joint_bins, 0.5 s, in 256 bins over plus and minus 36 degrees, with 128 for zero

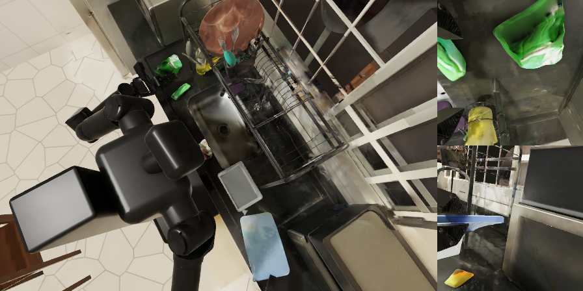R joints 48 -47 -53 -64 -58 60 91, 156 -577 251, 78 59 -22, -5 -29 -96, 11. L joints 51 16 40 -110 108 20 17, 219 548 103, 71 21 -68, 71 -16 69, 92. Camera 118 -183 1310, 12 21 -97, 87 -49 0

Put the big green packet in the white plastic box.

128 128 128 128 128 128 128 0 121 141 144 163 181 132 147 204
